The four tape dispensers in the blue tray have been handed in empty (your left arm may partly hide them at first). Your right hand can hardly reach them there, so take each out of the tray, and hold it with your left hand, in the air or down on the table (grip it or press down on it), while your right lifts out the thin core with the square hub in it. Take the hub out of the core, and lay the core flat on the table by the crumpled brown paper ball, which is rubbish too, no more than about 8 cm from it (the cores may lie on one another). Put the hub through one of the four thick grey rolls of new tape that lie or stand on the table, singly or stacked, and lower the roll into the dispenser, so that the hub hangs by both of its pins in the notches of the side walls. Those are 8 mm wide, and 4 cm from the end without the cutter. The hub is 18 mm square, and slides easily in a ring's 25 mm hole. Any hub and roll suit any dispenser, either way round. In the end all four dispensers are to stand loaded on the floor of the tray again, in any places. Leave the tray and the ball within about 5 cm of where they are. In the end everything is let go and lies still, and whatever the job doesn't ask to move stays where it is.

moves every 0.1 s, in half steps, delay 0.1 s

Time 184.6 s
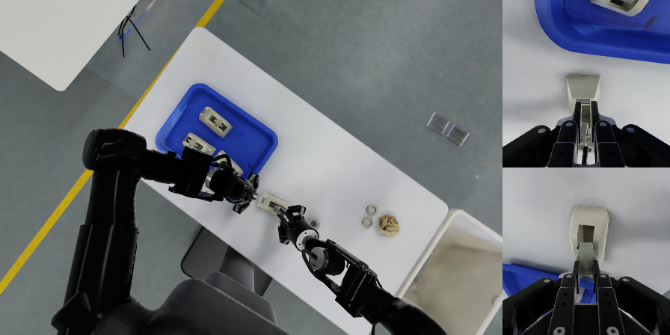C588 R529731217466589530543486589018e578623177 L505725231532594486456501410012e442624256

R500504504486500508490
R497502505486498508490e498508499
R497502505486498508490e497510498
R496502507486498508490
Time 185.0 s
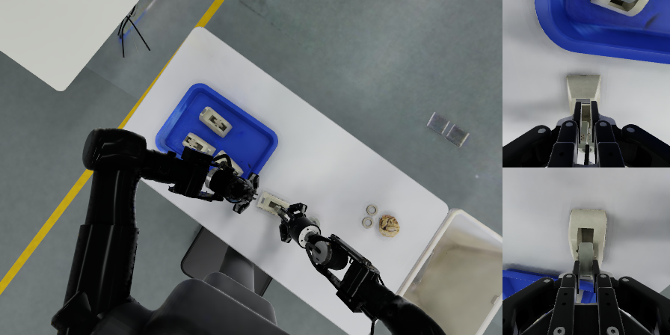C588 R529731217464590526543492590018e577623177 L505725231532594486456501410012e442624256

R499504506484498507490
R500504504484500507490
R498502503487500506490
R496500502491500507490
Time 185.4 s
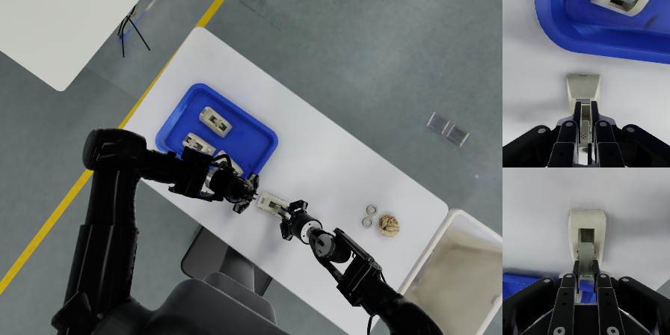C588 R530732218461590520543498590018e577624177 L505725231532594486456501410012e442624256

R495500501495500504490
R495498501
R495498501
R495498501
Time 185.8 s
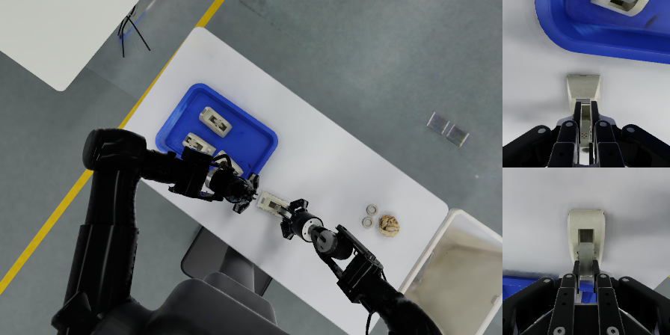C588 R530732218460590518544501590018e576624177 L505725231532594486456501410012e442624256

R496500500
hold
hold
hold
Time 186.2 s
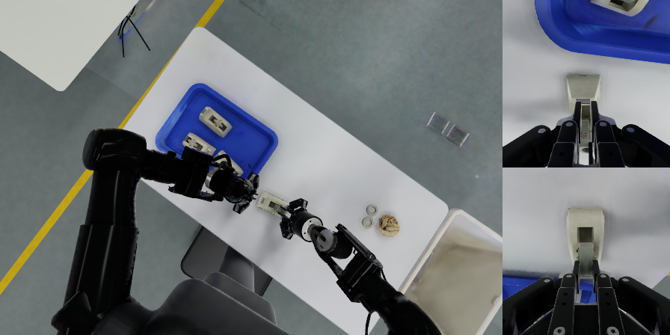C588 R529732218459590518543502590018e576625177 L505725231532594486456501410012e442624256

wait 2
R502502501 L509506496500500500540
R503506499 L518512490500500500540
R504508500 L526518483500498500540
R504510500 L529520482500498500530
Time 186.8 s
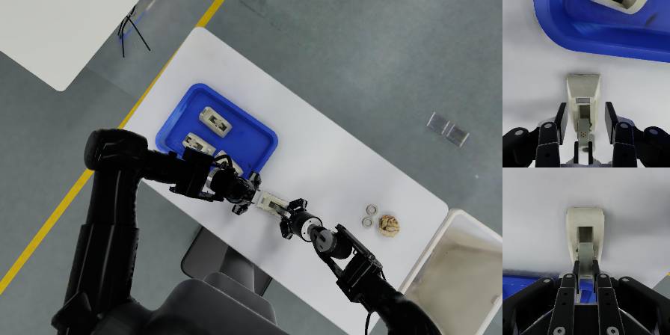C588 R529732218459590518543502590018e576625177 L506726231532594486456501410048e443625256

R504510500 L531522479500498500518
R504510500 L531520479500498500507
R503510499e502516489 L530520481
R503510499e502516489 L527520481
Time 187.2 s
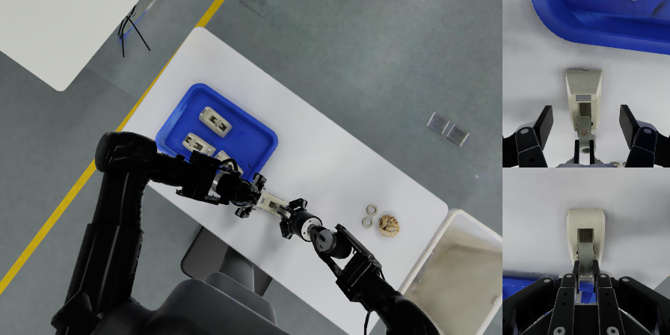C588 R529733218460590518543501590018e576626177 L510728229532594486456501410071e446628255

R503508499 L526518483
R504508500 L523516485
R507508500 L523514485
R504506500 L520514486
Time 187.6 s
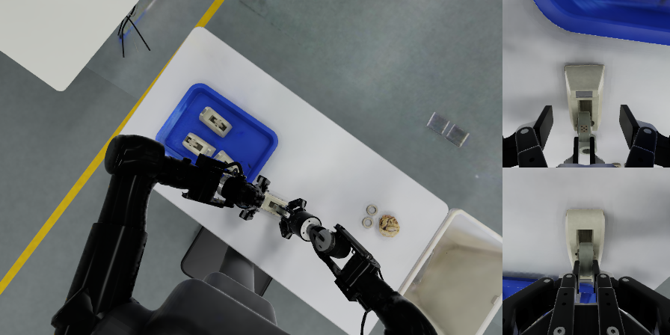C588 R529734218459590518543501590018e576627176 L513730227532594486456502410071e449630253

R504506500 L519512488
R504506500 L516512489
R504504500e503512490 L515512490
R503504499e503514490 L513510489
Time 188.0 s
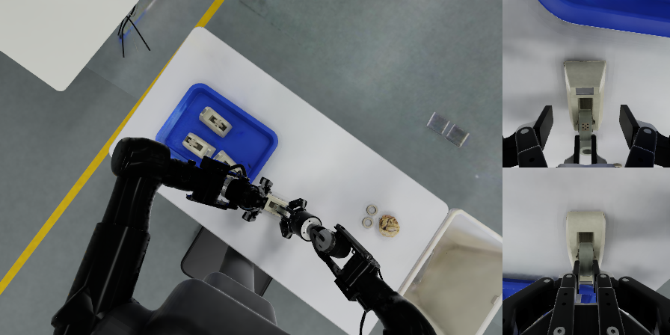C588 R529735218459590518543501590018e576628176 L515731226532594486456502410071e451631253

R502504501 L512510491
R504504500 L511508493
R504504500 L511508493
R504502500 L509508493
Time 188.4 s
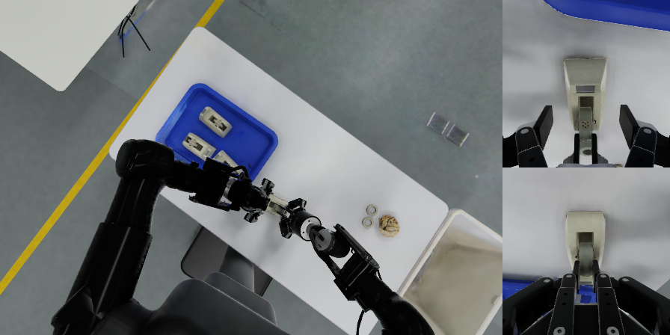C588 R529735218459590518543501590018e576629175 L516732225532594486456502410071e452632252

R504502500 L509506493499498502500
L509506493
R503502499 L509506493
Re502508492 L508506495
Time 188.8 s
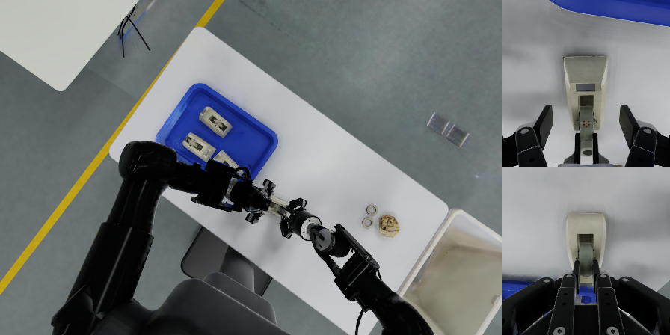C588 R529735218460590518543502590018e576630175 L517733225532594486456501410071e453633251

Re503510490 L506506494
R500502500 L503504495
R500504500 L502502497
R500506500
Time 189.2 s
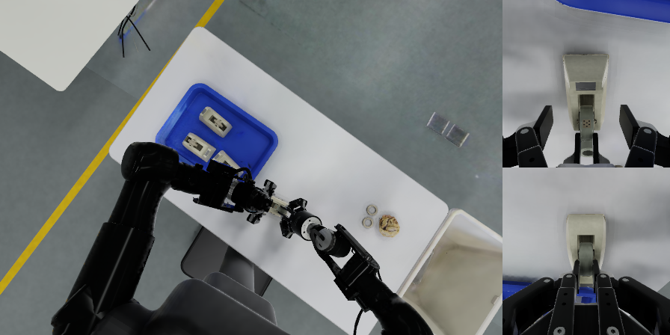C588 R530736218460590518543502590018e576631174 L518733224531594486457501410071e454633251

R500508500
R497508501
R497506501
R495504501
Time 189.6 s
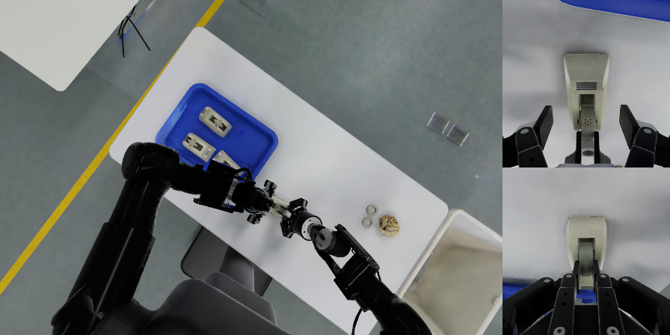C588 R530737218460590518544502590018e576632173 L518733224531594486457501410071e454634251

R496502500
R496502500
R496500500
R496500500
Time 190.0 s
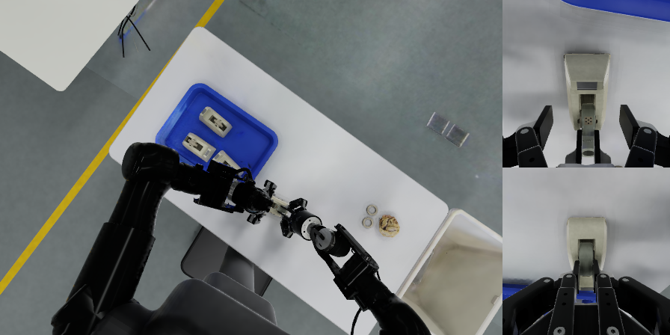C588 R530737218460590518544502590018e576632173 L518733224531594486457501410071e454634251

R496500500
hold
hold
hold
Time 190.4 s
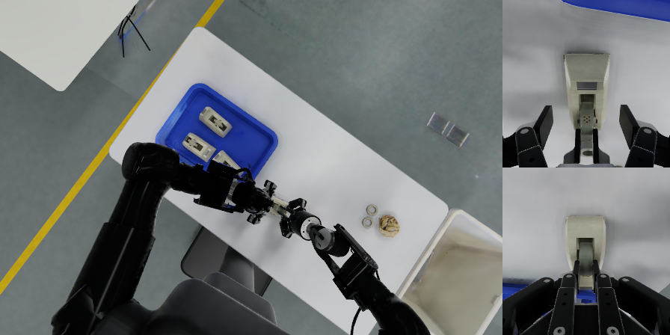C588 R529737218459590518543502590018e576632174 L518733224531594486457501410071e454634251

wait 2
R502498501500500500514
R502498501500500500513
R502498501500500500510
hold
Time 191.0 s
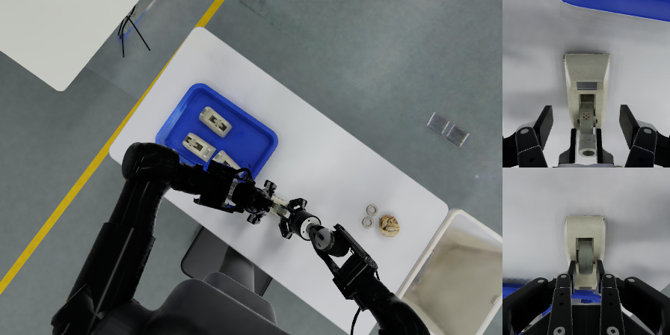C588 R529737218459590518543502590029e576632174 L518733224531594486457501410071e454634251

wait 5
R504492498
R507482497
R513476494
R518472492
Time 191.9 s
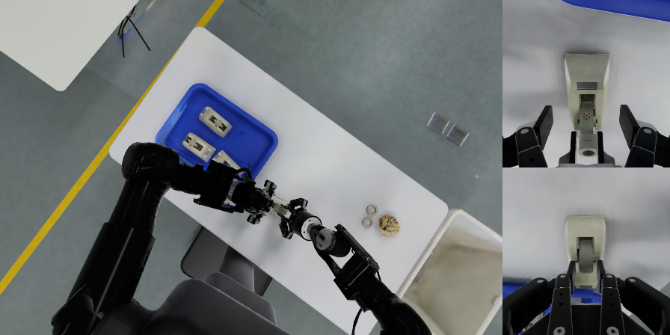C588 R530736218459590518543502590029e577631173 L518733224531594486457501410071e454634251

R524470491
R528470489
R530470488
R531472486
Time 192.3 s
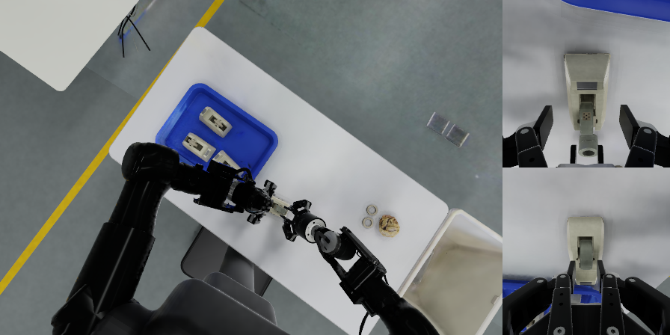C588 R532733217459590518543502590029e579628172 L518733224531594486457501410071e454634251

R533472484
R533472484
R534472483
R534472483
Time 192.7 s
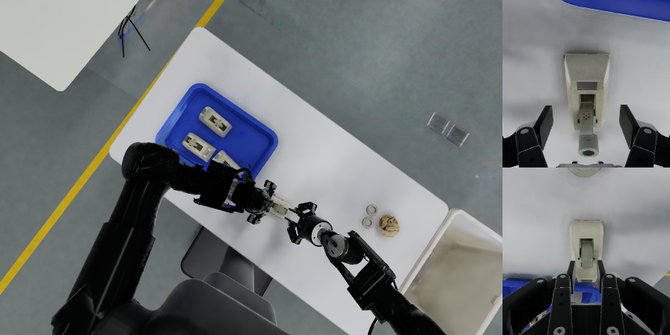C588 R536729215459590518543502590029e583625170 L518733224531594486457501410071e454634251

R534472483
R534472483
R534472483
R534472483
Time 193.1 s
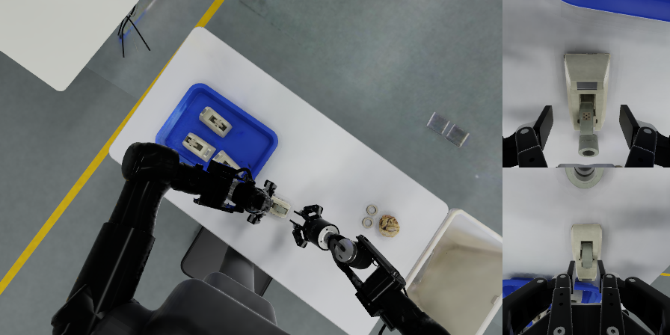C588 R539726214459590518544502590029e586622168 L518733224531594486457501410071e454634251

R524478487
R518486490
R511492493
R508496495
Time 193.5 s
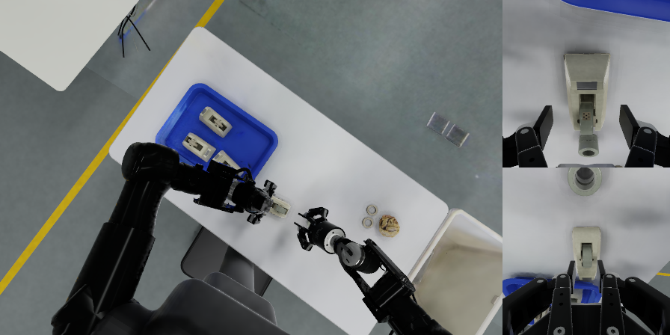C588 R542723212459590518544502590029e588619167 L518733224531594486457501410071e454634251

R505498496
R502500497
hold
hold
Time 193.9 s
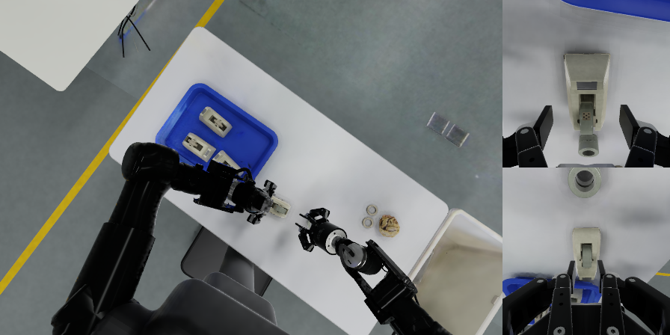C588 R543723212459590518543502590029e588619166 L518733224531594486457501410071e455634251

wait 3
L510516494501498498500
L520532491
L526548488
L529562482
L524562484498498499495
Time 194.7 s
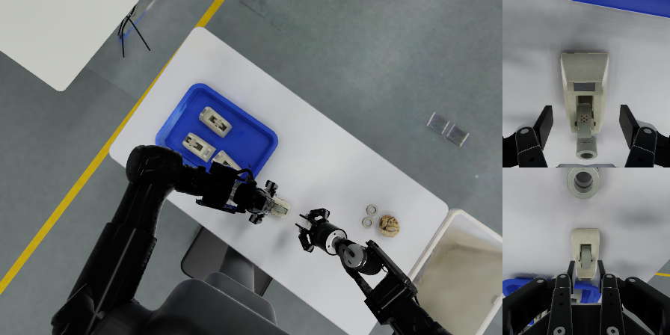C588 R543723211459590518543502590029e588618166 L520737224532594487458502409071e456636249

L521560484497500501495
L515550486
L512540488
L508528491498500499491
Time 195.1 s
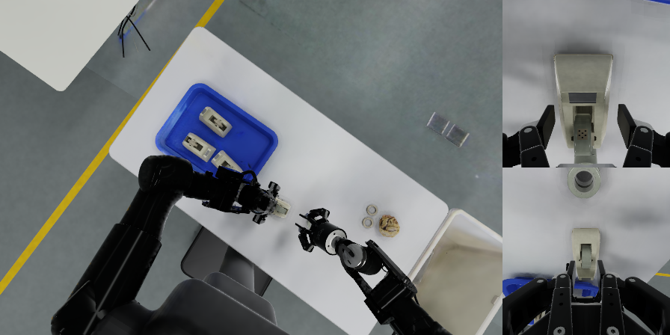C588 R543723212459590518543502590029e588619166 L522743223532594487458502409067e459640246

L505520491500500500491e502520485
L502512492500500500494
L502508492
L501504494
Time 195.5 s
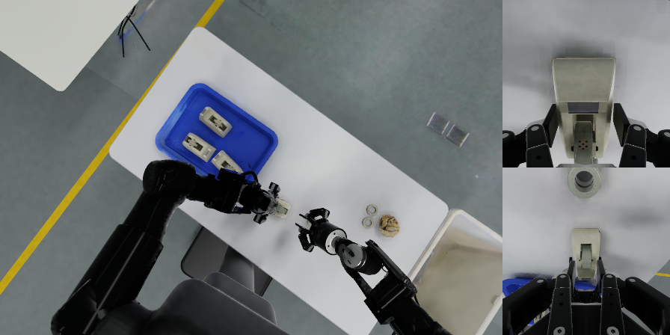C588 R543723212459590518543502590029e588619166 L523745222532594487458502409059e460642244

L501504494
L501502494
L500500496
hold
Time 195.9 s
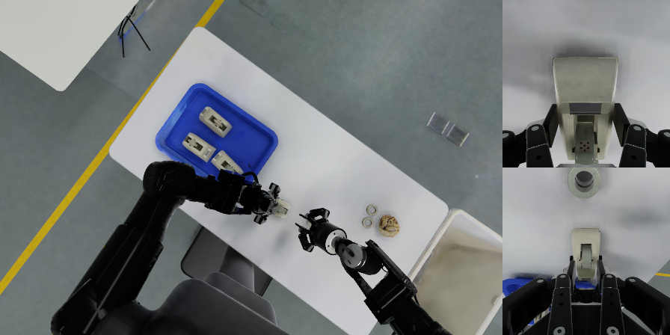C588 R543723212459590518543502590029e588619166 L523745222532594487458502409059e460643243

hold
hold
L500500500500500500460
L500500500500500500460
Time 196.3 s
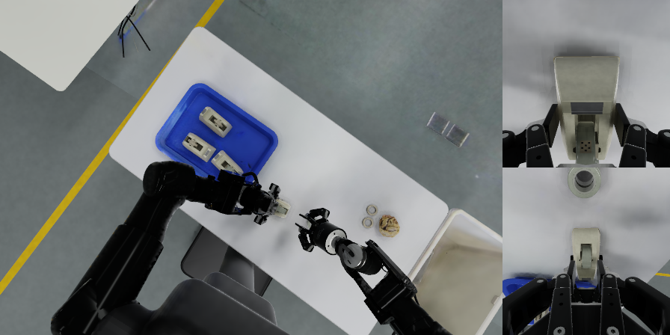C588 R543723212459590518543502590029e588619166 L523745222532594487458502409054e460643243

L498500499497500501460
L500500500498500499460
L500500500500500500460
L497482505500496500490
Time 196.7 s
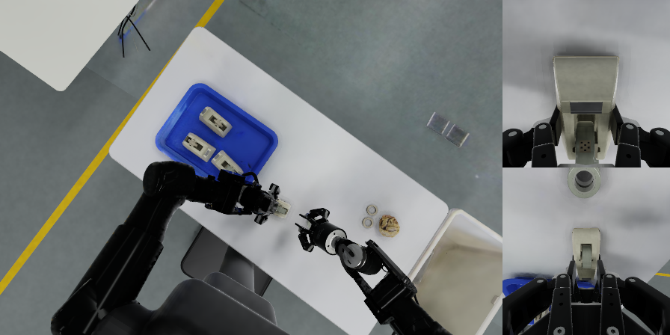C588 R543723212459590518543502590029e588619166 L523745222532594487458501409049e460643244

L496462511500492500490
L489450526500480500490
L487442546503470499490
L482444561503458499490
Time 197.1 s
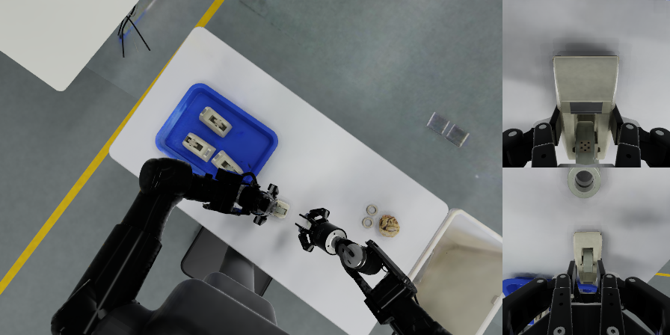C588 R543723212459590518543502590029e588619166 L522742222532594487462500407049e457641245

L476446572503450499490
L471448580503442499490
L466452585501438498490
L462454587500434500490
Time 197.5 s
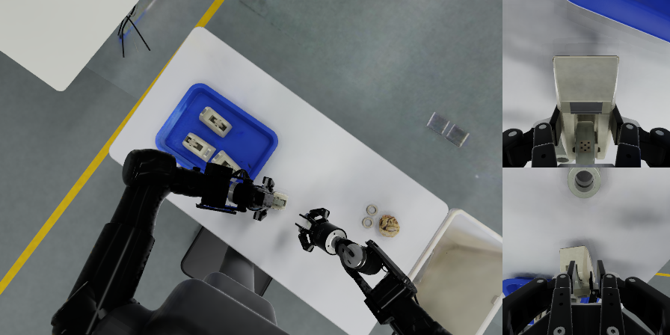C588 R543723212459590518543502590029e588619166 L519736230534594494481500402049e450640248

L461454589502434501490
L459454592502432501490
L459454592502432501490
L456458593502432501490
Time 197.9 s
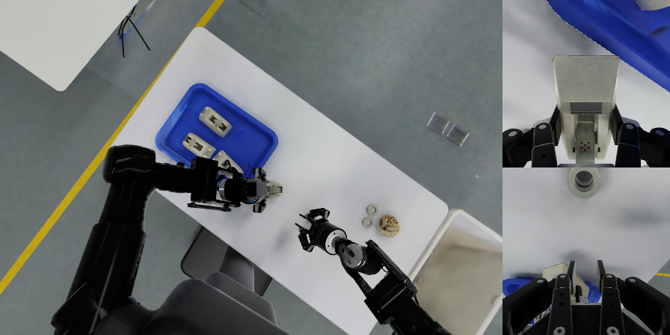C588 R543723212459590518543502590029e588619166 L515731240535594503507500400049e441639249

L456462593502430501490
L455470595502430501490
L454476596502430501490
L454482596502428501490
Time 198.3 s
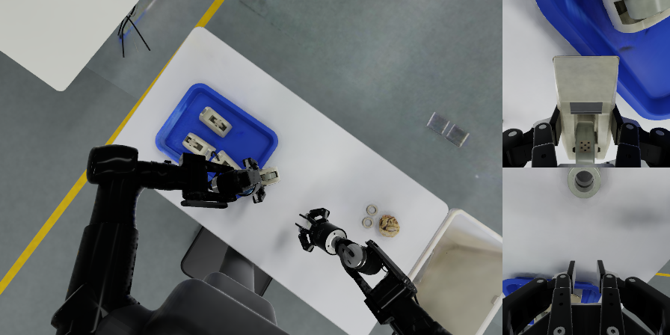C588 R543723212459590518543502590029e588619166 L511728249533594511530500405049e436639249

L453486598502428501490
L452490597502426501490
L451492599502426501490
L450496596502428501490
